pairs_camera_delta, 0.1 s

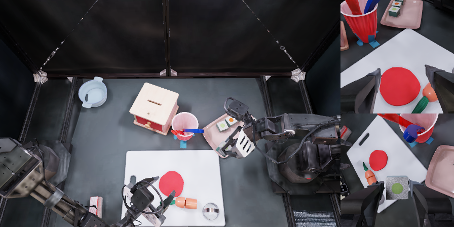R 173 106 778, -57 37 73, 56 -48 68, 36. L -20 236 788, 65 -43 63, 72 59 -35, 59. Camera 937, -2 -45 -89

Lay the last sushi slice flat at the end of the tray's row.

R: position x=+12 y=-10 z=+7 rotation rx=+1.5 ry=-2.4 rz=-4.9 grip=-36 | L: position x=-36 y=+14 z=-1 rotation rx=-3.3 ry=-4.2 rz=-5.1 grip=+1
